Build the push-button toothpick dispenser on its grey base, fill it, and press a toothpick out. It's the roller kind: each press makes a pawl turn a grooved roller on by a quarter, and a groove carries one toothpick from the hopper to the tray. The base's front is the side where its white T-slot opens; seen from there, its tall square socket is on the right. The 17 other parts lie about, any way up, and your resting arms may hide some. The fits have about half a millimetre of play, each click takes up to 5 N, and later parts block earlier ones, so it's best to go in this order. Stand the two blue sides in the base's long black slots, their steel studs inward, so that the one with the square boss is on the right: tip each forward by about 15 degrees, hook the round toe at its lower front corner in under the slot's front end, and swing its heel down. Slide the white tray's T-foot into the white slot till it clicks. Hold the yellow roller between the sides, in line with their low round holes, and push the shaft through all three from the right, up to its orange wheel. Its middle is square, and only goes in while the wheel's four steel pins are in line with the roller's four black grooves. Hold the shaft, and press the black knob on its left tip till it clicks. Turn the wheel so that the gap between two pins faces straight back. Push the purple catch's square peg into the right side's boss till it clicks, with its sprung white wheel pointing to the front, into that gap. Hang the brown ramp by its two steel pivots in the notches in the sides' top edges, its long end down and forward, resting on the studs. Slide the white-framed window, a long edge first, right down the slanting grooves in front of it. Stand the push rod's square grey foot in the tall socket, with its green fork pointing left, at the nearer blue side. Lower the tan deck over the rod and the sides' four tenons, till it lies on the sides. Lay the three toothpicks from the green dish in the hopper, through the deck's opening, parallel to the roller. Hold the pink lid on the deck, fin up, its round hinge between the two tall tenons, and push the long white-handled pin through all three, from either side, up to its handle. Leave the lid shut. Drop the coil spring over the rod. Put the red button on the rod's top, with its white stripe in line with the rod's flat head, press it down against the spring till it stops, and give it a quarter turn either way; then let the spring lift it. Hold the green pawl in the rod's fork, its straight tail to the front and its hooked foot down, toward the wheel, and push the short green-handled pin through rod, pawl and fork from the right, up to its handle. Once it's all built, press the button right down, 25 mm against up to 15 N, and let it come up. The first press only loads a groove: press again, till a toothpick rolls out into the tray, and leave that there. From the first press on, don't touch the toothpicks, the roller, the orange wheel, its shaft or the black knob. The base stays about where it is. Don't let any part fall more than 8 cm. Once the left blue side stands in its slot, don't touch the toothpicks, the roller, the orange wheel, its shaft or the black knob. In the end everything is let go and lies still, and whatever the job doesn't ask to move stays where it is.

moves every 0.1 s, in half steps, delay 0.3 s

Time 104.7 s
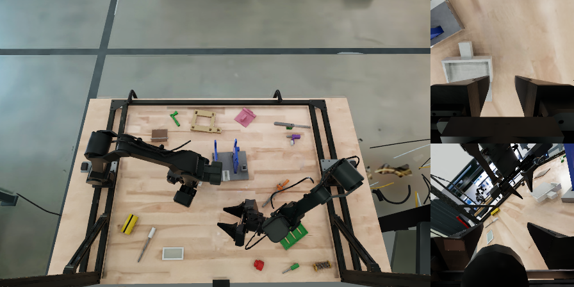C565 R511732285404516522527565571080 L486744316499600503464502407032

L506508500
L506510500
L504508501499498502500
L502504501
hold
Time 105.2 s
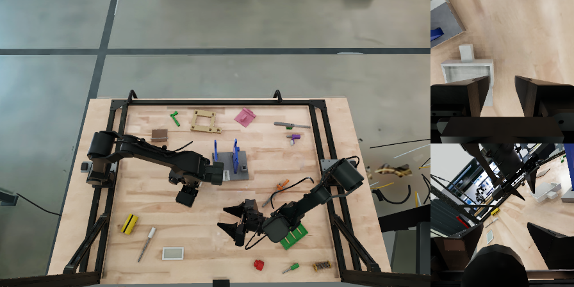C565 R511732285404516522527565571080 L488746316499600503466502406032

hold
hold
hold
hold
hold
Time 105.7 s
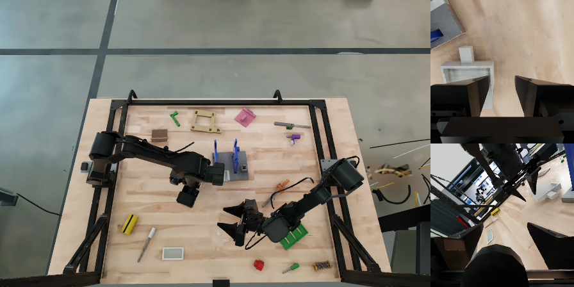C565 R511732285404516522527565571080 L488747316498600503466502406032

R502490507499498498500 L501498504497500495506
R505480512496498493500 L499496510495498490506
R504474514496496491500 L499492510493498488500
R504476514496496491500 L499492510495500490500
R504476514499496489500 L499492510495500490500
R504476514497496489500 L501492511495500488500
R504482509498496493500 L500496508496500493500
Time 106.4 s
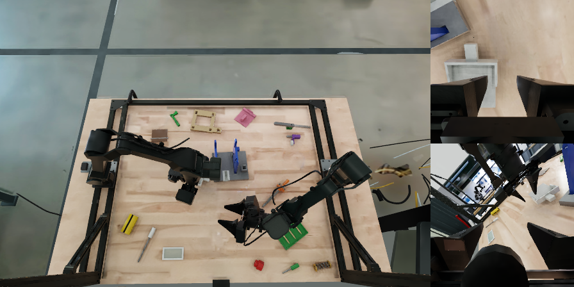C565 R511728287404521520529565570080 L488746318504600499468501405038

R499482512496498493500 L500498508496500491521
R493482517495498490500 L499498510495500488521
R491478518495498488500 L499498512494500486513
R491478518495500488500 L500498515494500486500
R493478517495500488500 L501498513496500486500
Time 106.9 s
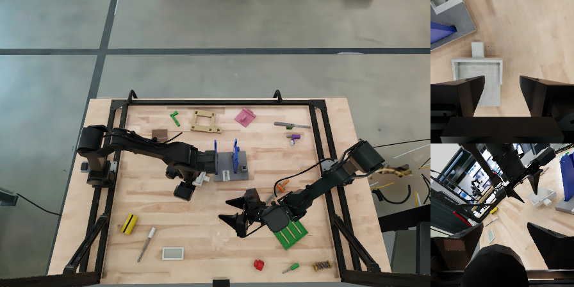C565 R512723291406529517533564569080 L488745320512599495468499405051

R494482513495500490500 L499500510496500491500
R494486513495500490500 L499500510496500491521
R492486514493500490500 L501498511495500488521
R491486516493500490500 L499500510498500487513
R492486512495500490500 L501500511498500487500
